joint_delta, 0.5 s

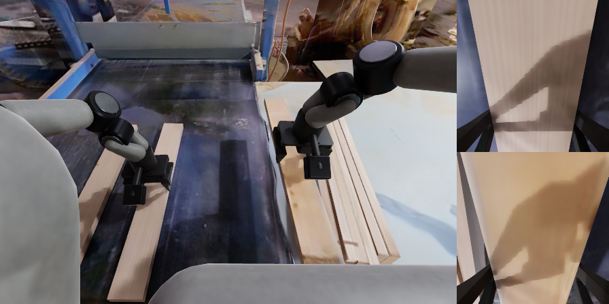R joints -76 52 -77 -109 -33 -38 -59, 426 -91 116, 11 6 -99, -4 100 6, 67. L joints -58 60 -70 -91 -59 -56 -36, 421 255 4, -1 -7 -100, -1 100 -7, 67. Torso joints 709. Base. Camera 64 60 505, 70 0 -71, 0 -100 0

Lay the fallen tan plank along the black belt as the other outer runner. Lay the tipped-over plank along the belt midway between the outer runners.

R507419492499516584454459 L501499502500495504505514 B500500500
